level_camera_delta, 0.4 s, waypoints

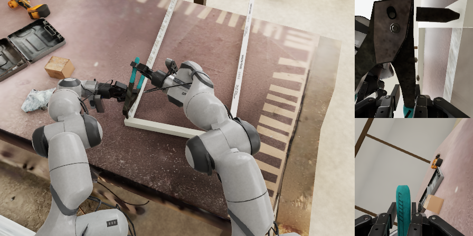R -192 1001 904, -84 -4 55, 18 92 34, 27. L -202 1121 837, 100 6 -7, -6 100 0, 28. Camera 1220, 0 85 53, 100 0 0

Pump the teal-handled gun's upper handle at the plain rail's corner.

R506536517490502505501 L500500500500500500473
